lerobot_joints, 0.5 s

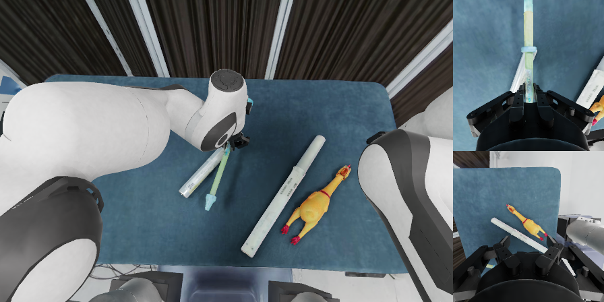R joints -4 -39 -5 -153 -4 114 37, 335 -310 303, 0 -1 -100, -100 -2 0, 85. L joints -3 17 -23 -130 11 145 -64, 483 15 100, -1 0 -100, -24 -97 1, 16. Camera 148 -12 850, 39 4 -92, 7 -100 -1
{"right_j1.pos": -4.2, "right_j2.pos": -38.6, "right_j3.pos": -4.9, "right_j4.pos": -152.9, "right_j5.pos": -3.9, "right_j6.pos": 114.3, "right_j7.pos": 37.3, "right_grip.pos": 100, "left_j1.pos": -2.6, "left_j2.pos": 17.0, "left_j3.pos": -22.8, "left_j4.pos": -129.7, "left_j5.pos": 10.6, "left_j6.pos": 144.7, "left_j7.pos": -64.4, "left_grip.pos": 19}

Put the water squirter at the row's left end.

{"right_j1.pos": -4.2, "right_j2.pos": -38.6, "right_j3.pos": -4.9, "right_j4.pos": -152.9, "right_j5.pos": -3.9, "right_j6.pos": 114.3, "right_j7.pos": 37.3, "right_grip.pos": 100, "left_j1.pos": 9.7, "left_j2.pos": 6.1, "left_j3.pos": -16.4, "left_j4.pos": -144.1, "left_j5.pos": 3.8, "left_j6.pos": 149.9, "left_j7.pos": -48.0, "left_grip.pos": 0}
